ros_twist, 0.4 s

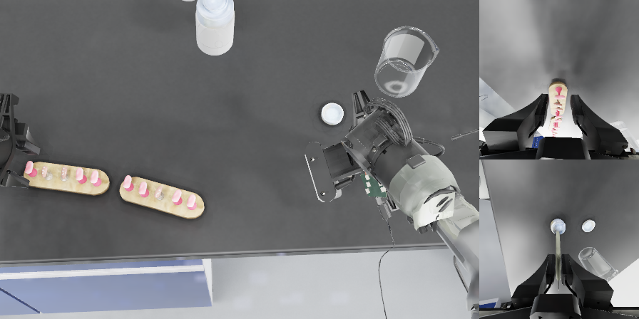R 368 -196 86, 29 -20 -93, 93 28 23, 7. L 389 305 41, 4 -30 -95, 98 -19 10, 34. Camera 11 13 1044, 35 -2 -94, -5 -100 0

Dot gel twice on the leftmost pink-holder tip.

right_twist: {linear: {x: -0.004, y: 0.000, z: -0.021}, angular: {x: 0.00, y: -0.01, z: 0.00}}
right_gripper: {position: 0.000}
left_twist: {linear: {x: 0.003, y: 0.001, z: -0.019}, angular: {x: 0.00, y: 0.00, z: 0.00}}
left_gripper: {position: 0.034}
